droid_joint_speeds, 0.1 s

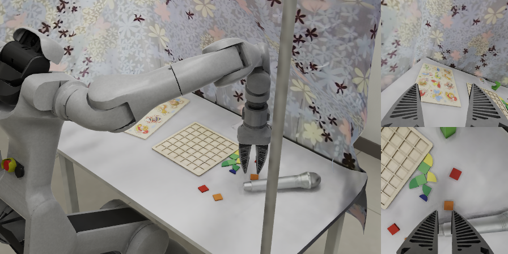R joints 39 -30 -135 -73 100 -62 16, 544 -257 46, 0 0 -100, 62 -79 0, 31. L joints 140 -18 -9 -167 -16 31 -10, 360 267 171, 93 2 -36, 14 -94 31, 119. Camera -683 -1147 1235, 60 57 -57, 69 -73 0

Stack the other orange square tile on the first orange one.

[-0.01, 0.18, -0.19, 0.22, 0.14, 0.09, 0.08, 0.74, 0.00, 0.00, 0.00, 0.00, 0.00, 0.00, 0.00, 0.01]
